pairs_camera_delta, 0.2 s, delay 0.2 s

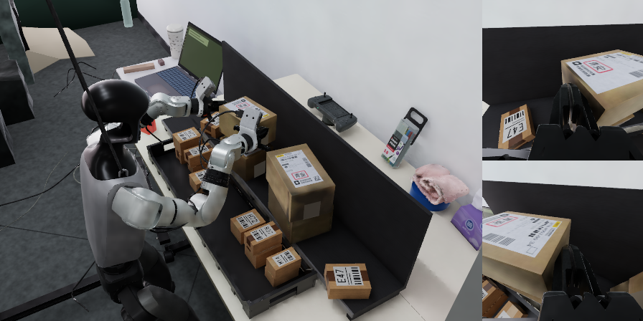R 70 -88 1317, 56 -37 74, 83 34 -45, 0. L -36 -168 1412, 94 -5 35, 30 61 -73, 0. Camera 994, -1 -77 -64

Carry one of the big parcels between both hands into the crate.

R: position x=-19 y=-4 z=-7 rotation rx=+0.6 ry=-2.2 rz=-1.8 | L: position x=-8 y=+5 z=-17 rotation rx=-0.3 ry=+2.8 rz=+1.4
